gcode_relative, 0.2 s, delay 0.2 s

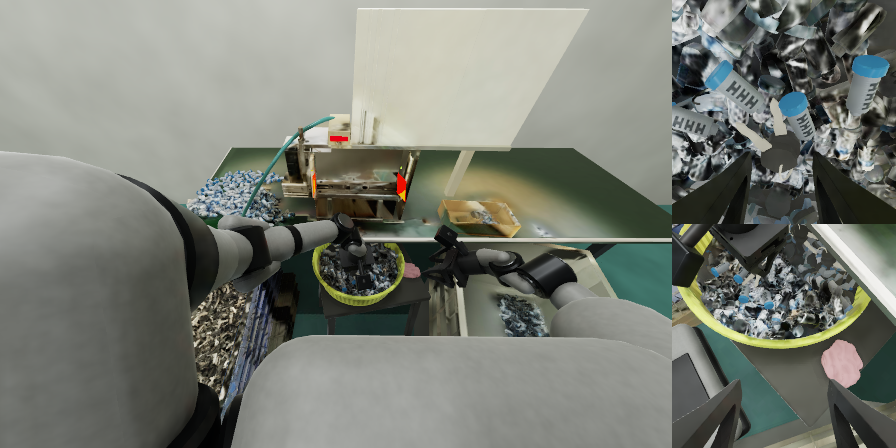R 419 -197 55, 37 59 -72, 84 -54 -1, 56. L 490 2 -74, 8 4 -100, -17 98 2, 40. Base. Camera 64 58 588, 69 1 -72, 1 -100 0

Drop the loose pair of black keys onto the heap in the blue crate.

T1 G91 G1 X0.0 Y0.0 Z0.0 A0.0 B0.0 C0.0 S55.6
T2 G91 G1 X0.0 Y-0.1 Z-2.8 A0.0 B0.0 C0.0 S38.9
